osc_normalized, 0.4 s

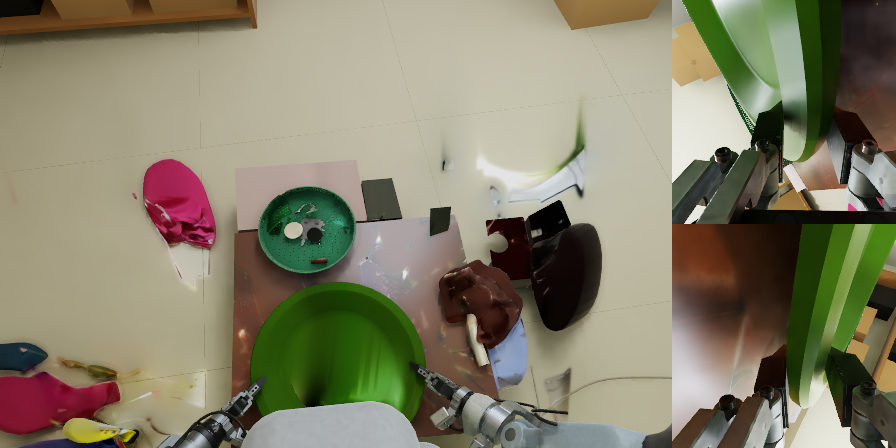R 282 -201 52, 68 60 -43, 8 52 85, 23. L 280 171 50, 67 -59 -44, -9 52 -85, 24. Camera 53 -8 1250, 47 -3 -88, -9 -100 -2

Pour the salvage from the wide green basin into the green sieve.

[-0.009, -0.006, -0.077, 0.000, 0.000, 0.000, 1.00, -0.009, -0.005, -0.079, 0.001, -0.022, -0.001, 1.00]
